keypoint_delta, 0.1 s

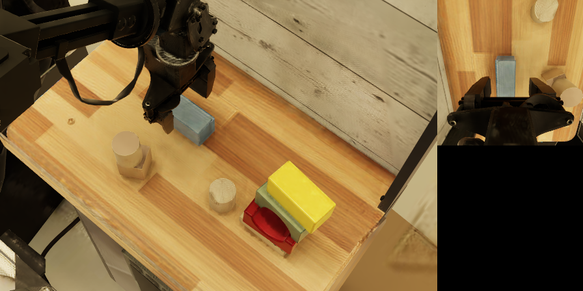R -40 560 346, -2 100 -1, -63 -2 -77, 51. Camera 615, 0 89 46, 100 0 0

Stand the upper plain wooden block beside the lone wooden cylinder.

R476465480504501503499501495
